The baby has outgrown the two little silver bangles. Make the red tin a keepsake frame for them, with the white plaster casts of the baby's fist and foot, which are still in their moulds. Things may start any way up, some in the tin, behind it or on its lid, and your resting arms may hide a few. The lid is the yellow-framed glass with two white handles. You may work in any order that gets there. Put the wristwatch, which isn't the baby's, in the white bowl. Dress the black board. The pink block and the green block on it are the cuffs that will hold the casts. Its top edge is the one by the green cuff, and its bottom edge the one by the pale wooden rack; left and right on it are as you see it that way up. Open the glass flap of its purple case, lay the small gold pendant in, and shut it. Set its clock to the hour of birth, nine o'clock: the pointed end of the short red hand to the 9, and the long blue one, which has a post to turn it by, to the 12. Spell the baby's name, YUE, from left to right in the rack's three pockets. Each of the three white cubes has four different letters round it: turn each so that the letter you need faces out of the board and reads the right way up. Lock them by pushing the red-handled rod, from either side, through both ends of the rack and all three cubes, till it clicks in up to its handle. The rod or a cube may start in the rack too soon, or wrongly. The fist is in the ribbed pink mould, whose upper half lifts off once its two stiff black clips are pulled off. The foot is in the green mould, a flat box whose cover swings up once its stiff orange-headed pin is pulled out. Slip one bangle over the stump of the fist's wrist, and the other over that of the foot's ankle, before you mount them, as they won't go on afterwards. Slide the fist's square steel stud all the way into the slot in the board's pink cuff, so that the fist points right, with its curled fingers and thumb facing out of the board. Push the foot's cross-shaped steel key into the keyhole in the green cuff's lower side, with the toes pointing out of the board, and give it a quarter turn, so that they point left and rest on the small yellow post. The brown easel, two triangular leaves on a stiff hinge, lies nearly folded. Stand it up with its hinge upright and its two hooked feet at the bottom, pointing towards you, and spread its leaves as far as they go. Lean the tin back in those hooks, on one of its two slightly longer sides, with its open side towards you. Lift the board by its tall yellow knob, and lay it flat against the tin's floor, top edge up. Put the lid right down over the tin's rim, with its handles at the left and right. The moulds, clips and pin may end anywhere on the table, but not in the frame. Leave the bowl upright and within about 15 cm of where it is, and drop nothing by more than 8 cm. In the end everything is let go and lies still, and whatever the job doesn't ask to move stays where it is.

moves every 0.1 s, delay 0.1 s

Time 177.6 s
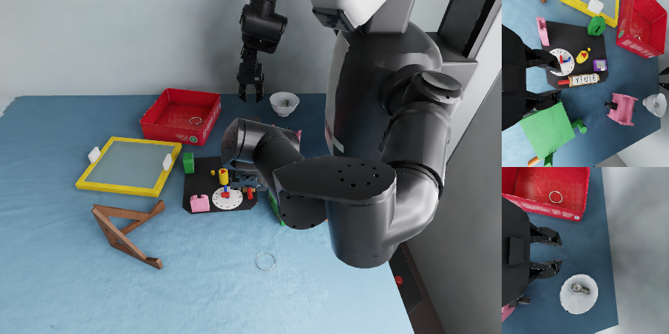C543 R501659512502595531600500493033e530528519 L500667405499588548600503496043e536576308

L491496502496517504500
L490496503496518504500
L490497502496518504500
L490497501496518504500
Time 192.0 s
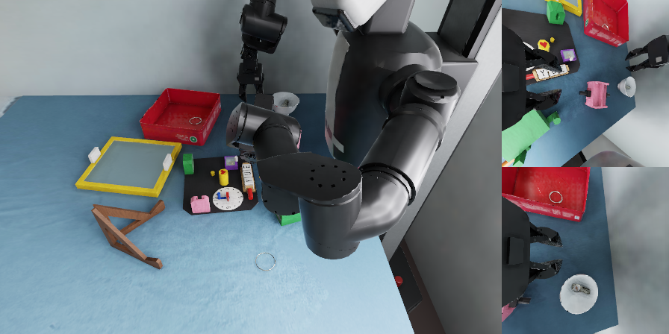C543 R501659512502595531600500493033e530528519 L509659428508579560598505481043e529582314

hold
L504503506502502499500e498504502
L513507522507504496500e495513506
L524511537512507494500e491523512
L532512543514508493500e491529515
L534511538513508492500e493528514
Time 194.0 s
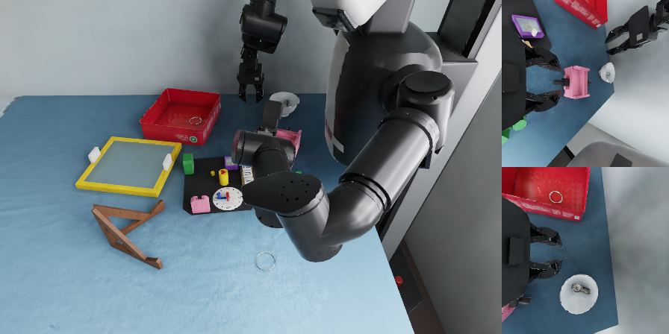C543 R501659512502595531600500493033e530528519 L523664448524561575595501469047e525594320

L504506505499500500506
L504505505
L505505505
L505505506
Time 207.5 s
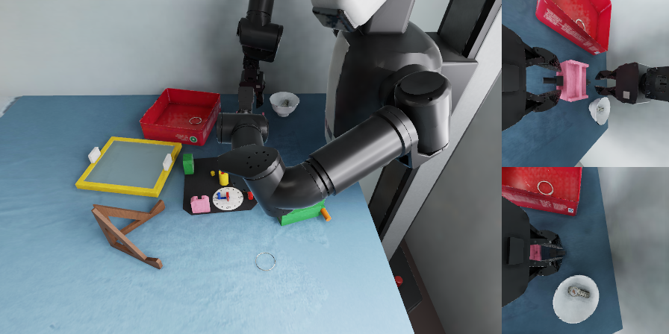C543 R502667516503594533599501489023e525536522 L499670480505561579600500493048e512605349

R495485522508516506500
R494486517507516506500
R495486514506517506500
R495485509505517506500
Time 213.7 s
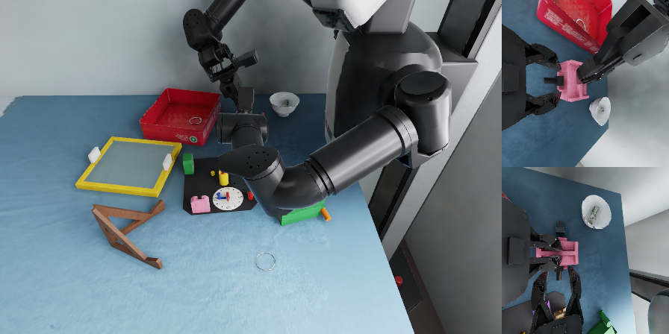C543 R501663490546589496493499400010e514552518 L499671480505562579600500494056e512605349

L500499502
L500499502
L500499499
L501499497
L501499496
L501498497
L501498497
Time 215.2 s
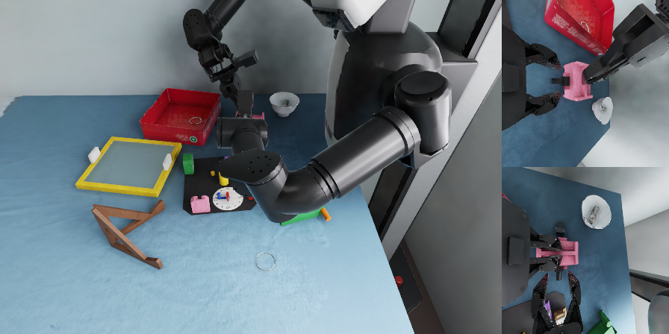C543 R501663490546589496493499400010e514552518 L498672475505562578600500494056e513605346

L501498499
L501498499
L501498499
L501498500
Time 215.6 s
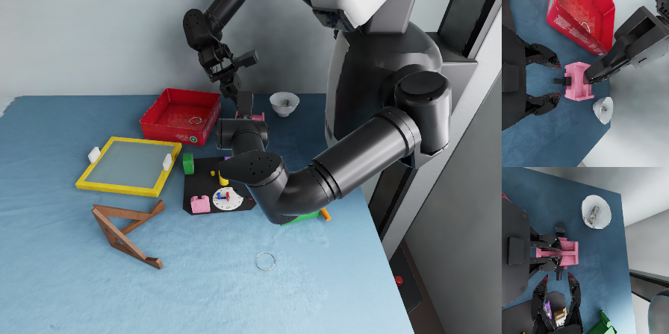C543 R501663490546589496493499400010e514552518 L498672474505562578600500494056e514605345

L501498499
L501498499
L501498500
L501497501500501500460
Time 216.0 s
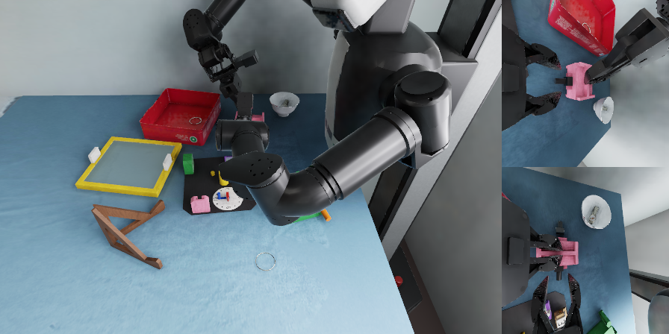C543 R501663490546589496493499400010e514552518 L498672473505562578600500494056e514605344

L501497502500501500460
L501498502501500500460
L501499502501500500471
L501499501501500500484
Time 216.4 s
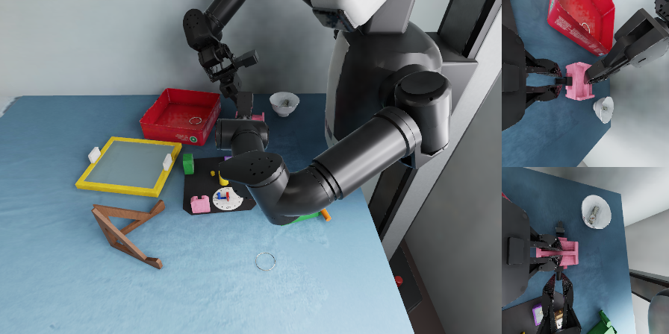C543 R501663490546589496493499400010e514552518 L498671473505562578600500493016e514604344

L501499501500500500487
L502499501500500500487
L502499502500500500487
L502499502
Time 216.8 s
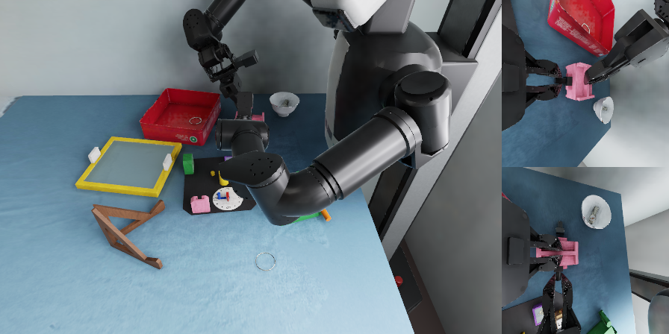C543 R501663490546589496493499400010e514552518 L498671473505562578600500494014e514604344

L502499501
L502499501
L502499501
L502499501
L501499501
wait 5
L501499498
L500499495
L499499489
L499499485
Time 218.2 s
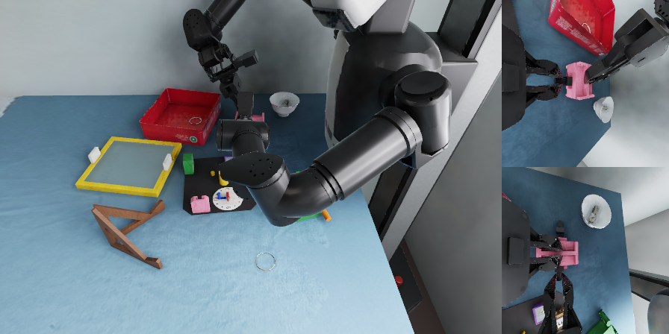C543 R501663489546589495493499400010e514552518 L499671472505562578600500494014e514604343

R499501504 L498500488
R500501503 L498504492
R500501502 L499506493
L500510494
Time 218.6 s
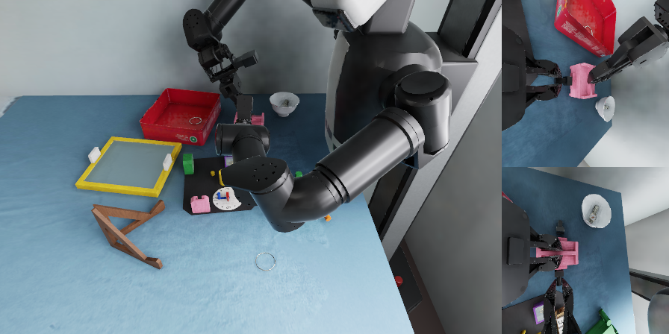C543 R500663489546589496493499400010e514552518 L498671468505562578600500494014e515604340

L500512497
L500513499
L500509500
L501506500
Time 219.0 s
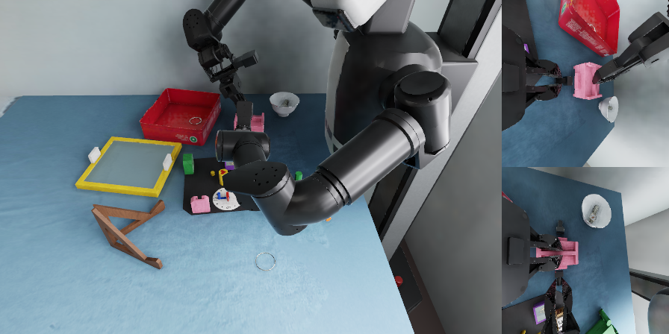C543 R500663489546589496493499400010e514552518 L498676467505562578600500494014e516605339

L500503500500500500514
L500502500500500500511
L500501500500500500509
hold
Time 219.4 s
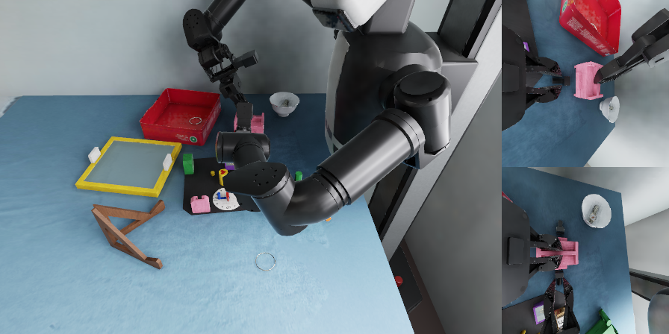C543 R500663489546589496493499400010e514552518 L498677467505562578600500494023e516606339

hold
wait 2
L499496497
L499490494
L499487492
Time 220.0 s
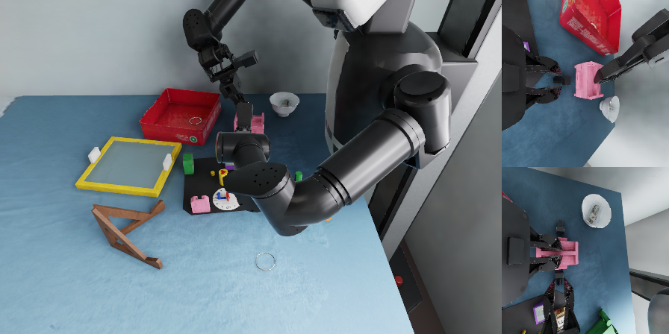C543 R500663489546589496493499400010e514552518 L498676467505562578600500493024e517606339

L498486493
L499486492
L499486493
L499491496
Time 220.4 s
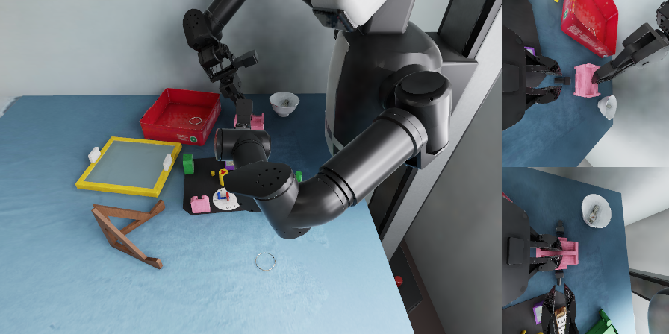C543 R500663489546589496493499400010e514552518 L498671463505562578600500494024e517602336

L499496499
hold
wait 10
R500496502
R500492502
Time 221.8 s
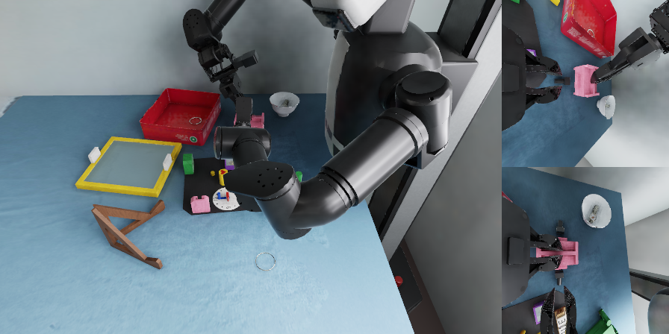C543 R500663489546589496493499400010e514551518 L498669463505562578600500494024e517601334

R500480499
R501470496
R505466494499496501491
R511466492499491501491e513480505
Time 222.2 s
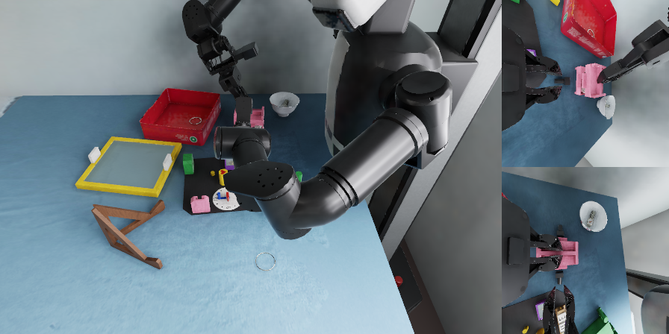C543 R501655490545589498493501400010e516547518 L498669463505562578600500494024e517601334

R522472490499486500491e514483507
R530480487498484500491
R525487490498488500491
R526495493498489500491
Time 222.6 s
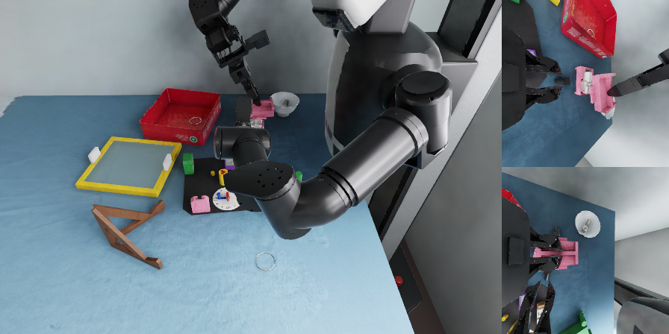C543 R509646489545589507512502401010e521540520 L498669463505562578600500494024e517601334

R532502495498487500491
R534503493498487499491
R531508495498488499491
R532513498498487499491
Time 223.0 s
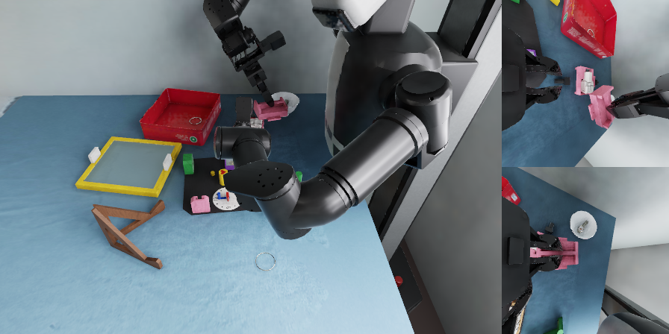C543 R520648488542589514529502404010e523539522 L498669463505562578600500494024e517601334

R535516499499487498491
R524509497499492498491
R521511498498492499491
R523519500498490500491
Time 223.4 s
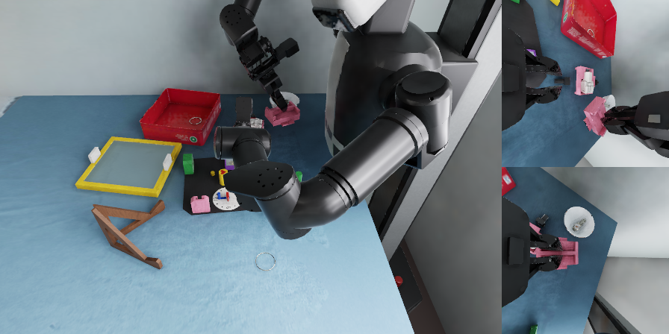C543 R530653489541589520542501409010e523541524 L498669463505562578600500494024e517601334

R532523501499488498491
R522514499499492498491
R517516499499494497491
R514523500499493499491
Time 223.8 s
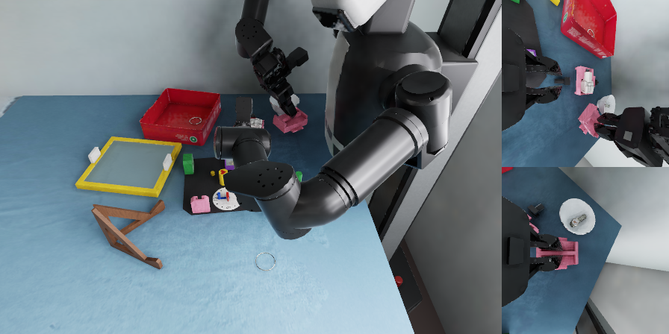C543 R538662491537589525555501416010e521546525 L498669463505562578600500494024e517601334

R516519499499495498491
R510512497499498498491
R504512497
R503509498
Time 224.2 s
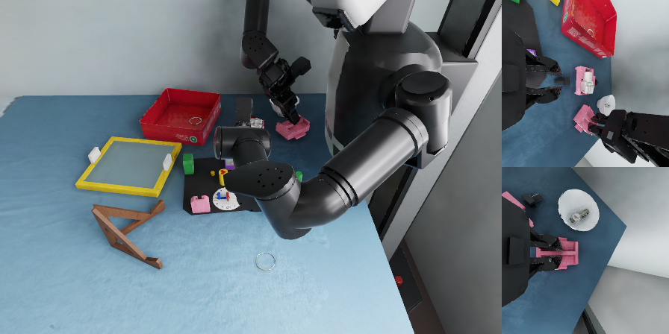C543 R541670492536589527559501419010e518552524 L498669463505562578600500494024e517601334

R503504498
R502501497499500499517
R502499497499500499517
R502499497499500499514
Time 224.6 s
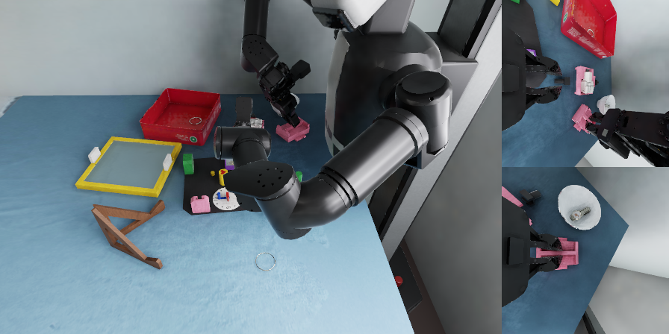C543 R541672492536589527559501420016e517554524 L498669463505562578600500494024e517601334

R502498497500500499506
R502498498
R501499498
R501499498
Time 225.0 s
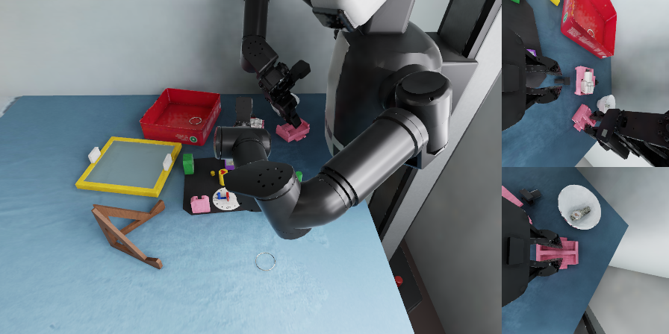C543 R541672491536589528559501420025e516554523 L498669463505562578600500494024e517601334

R502498498
R502483498
R502468498
R500477498
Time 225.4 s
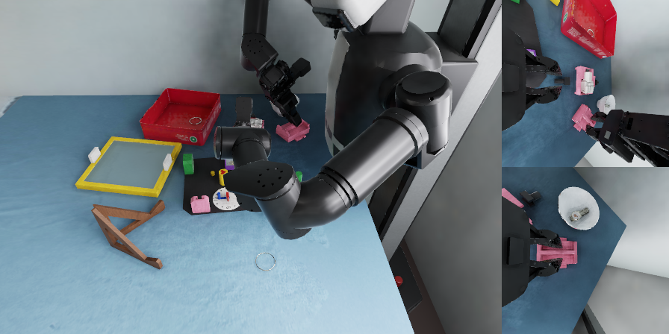C543 R542668491537589528559501420025e517552524 L498669463505562578600500494024e517601334

R500492499
R503498499
R502498499
R502498499
R502498498
R502498498
R502498499
R502498499
R502498498
R502498498
R502498499
R502498499
R488493499498506500500
R474488500498511500500
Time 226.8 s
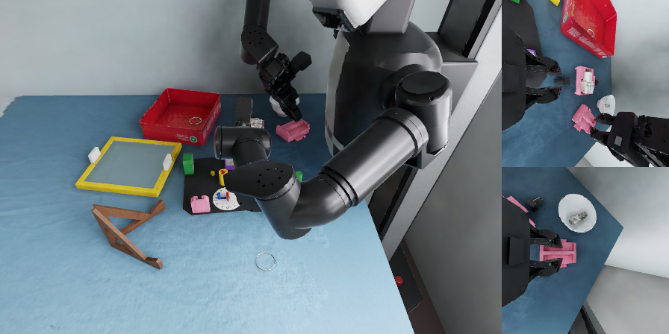C543 R541665491537589527558500419025e519548524 L498669463505562578600500494024e517601334

R465486500498513501500
R479491499498508500500
R478492498498509501519
R473490497498513500519
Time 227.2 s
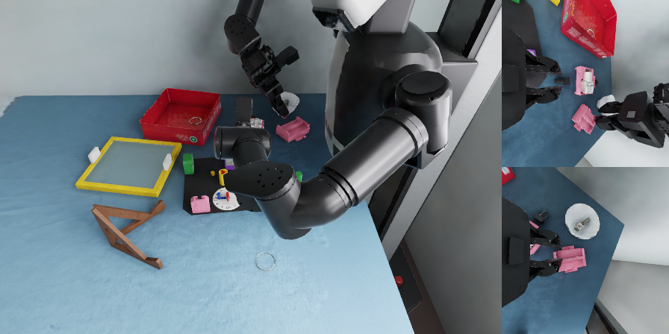C543 R530661492539590520546499411028e522546526 L498669463505562578600500494024e517601334

R469491498499513501514
R470494497499514502518
R472495495499515503515
R478496496499512502511
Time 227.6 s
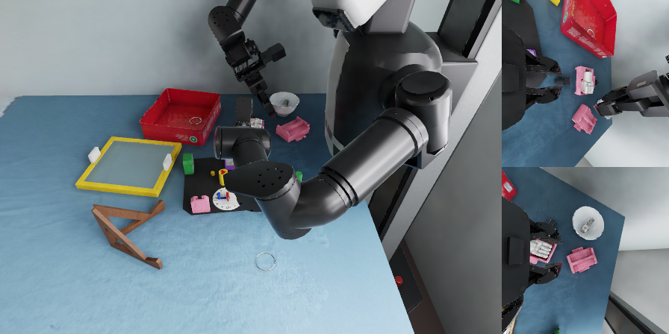C543 R519659491540591512531499405046e522546526 L498669463505562578600500494024e517601334

R482498496500511502505
R484499496500511502500
R486499497499510502500
R490499497499508502500
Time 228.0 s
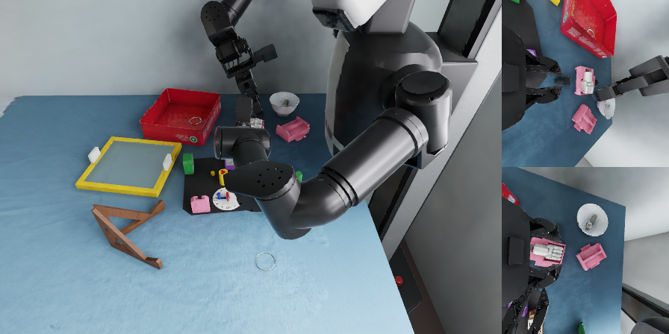C543 R510658490538592505512501401057e522545526 L498669463505562578600500494024e517601334

R492500496499507502500
R494500496499507501500
R495500497499507501500
R495500497499506501500
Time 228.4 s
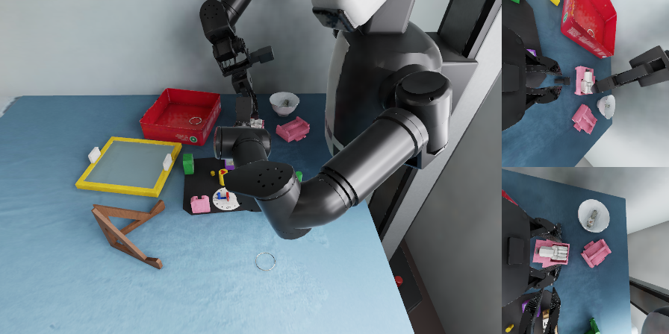C543 R506659490536593501502501400057e523545527 L498669463505562578600500494024e517601334

R495500496499505501500
R495500496499505501500
R496499497499505501500
R498498497499503501500
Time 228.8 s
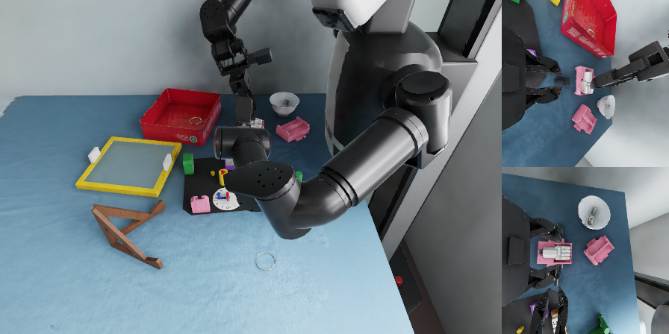C543 R504660490535594499495501400057e523545527 L498669463505562578600500494024e517601334

R501498497
R502498496
R501498497
R501498497
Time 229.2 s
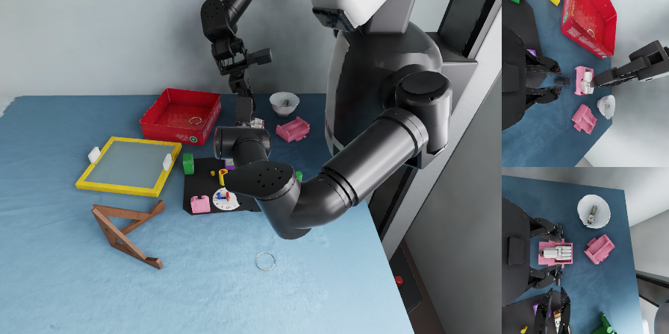C543 R504660490534594499492501400057e523545528 L498669463505562578600500494024e517601334

R501498497
R501498496
R501498496
R501498497
R501498497
R501498496
R501498496
R501498497
R504509497
R508521497
R511521495
R510515494
R505508495
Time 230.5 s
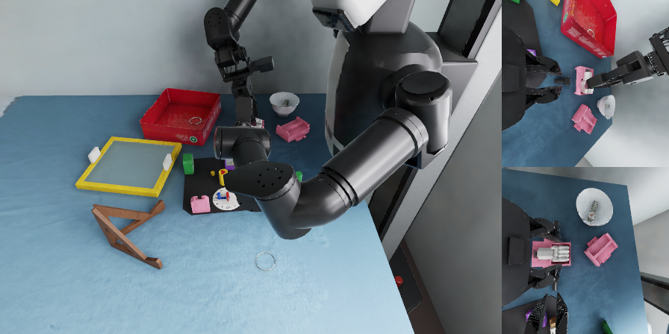C543 R506667490533594499492502400057e522548528 L498669463505562578600500494024e517601334

R504504495
R502500495498500499460
R502499495498500499460e501504504
R501498496499500500460
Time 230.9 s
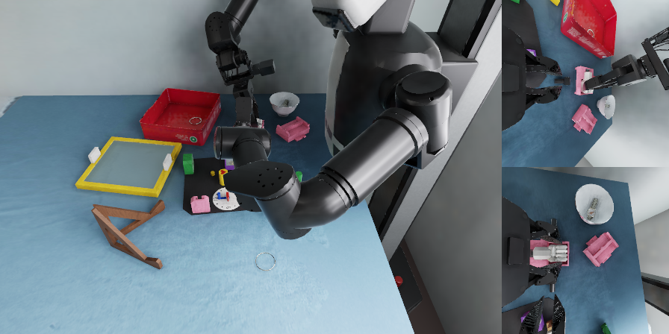C543 R507669490534594499493501400048e522550529 L498669463505562578600500494024e517601334

R501498496499500500460
R501498496498500500460
R501498496498500500460
R501494496
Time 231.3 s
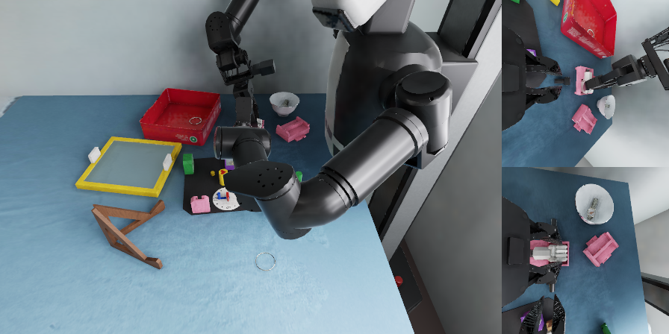C543 R507669490534594498493501400046e522550530 L498669463505562578600500494024e517601334

R501490496
R501483496
R501479496
R500477496
